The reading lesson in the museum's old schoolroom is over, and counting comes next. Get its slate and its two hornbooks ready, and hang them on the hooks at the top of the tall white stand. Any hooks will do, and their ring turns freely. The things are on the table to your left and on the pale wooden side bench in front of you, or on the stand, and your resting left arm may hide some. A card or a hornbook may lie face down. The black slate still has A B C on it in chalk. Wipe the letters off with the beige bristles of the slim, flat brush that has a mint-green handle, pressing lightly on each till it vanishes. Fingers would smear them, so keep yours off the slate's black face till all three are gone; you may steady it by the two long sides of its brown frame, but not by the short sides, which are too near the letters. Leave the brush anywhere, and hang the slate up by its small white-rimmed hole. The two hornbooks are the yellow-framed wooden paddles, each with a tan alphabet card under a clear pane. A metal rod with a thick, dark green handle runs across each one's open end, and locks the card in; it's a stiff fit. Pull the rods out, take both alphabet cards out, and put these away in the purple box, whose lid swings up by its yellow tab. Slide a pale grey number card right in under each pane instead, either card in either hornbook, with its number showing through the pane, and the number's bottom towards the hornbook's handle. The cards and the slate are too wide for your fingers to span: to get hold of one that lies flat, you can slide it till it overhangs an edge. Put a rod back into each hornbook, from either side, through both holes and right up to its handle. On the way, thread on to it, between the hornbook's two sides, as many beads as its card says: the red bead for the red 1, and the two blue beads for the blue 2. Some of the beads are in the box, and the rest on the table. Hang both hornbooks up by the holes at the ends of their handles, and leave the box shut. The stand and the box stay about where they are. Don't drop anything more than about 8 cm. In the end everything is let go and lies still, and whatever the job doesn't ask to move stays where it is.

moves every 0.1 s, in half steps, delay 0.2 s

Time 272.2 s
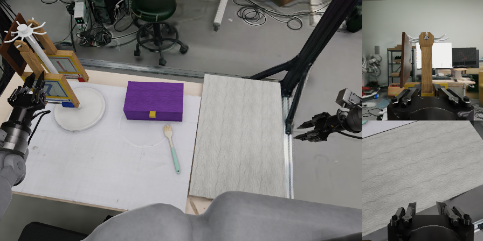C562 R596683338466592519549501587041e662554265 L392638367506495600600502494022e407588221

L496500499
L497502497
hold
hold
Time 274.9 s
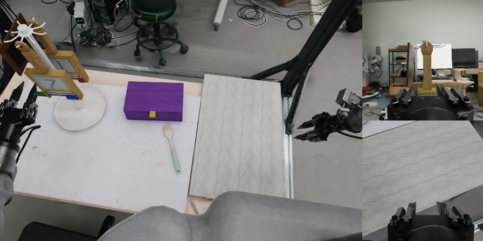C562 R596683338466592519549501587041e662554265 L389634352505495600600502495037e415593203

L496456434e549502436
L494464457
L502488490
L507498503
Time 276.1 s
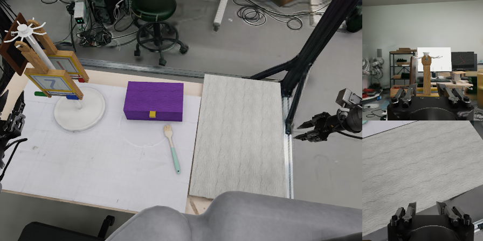C562 R596683338466592519549501587041e662554265 L389626340505494600600502495040e423593192

hold
hold
hold
hold
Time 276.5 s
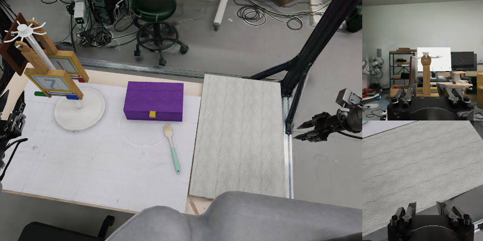C562 R596683338466592519549501587041e662554265 L389626340506494600600502494040e423593192

hold
hold
hold
hold
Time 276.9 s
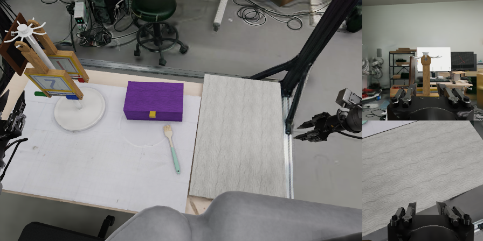C562 R596683338466592519549501587041e662554265 L389626340506494600600502494040e423593192

done
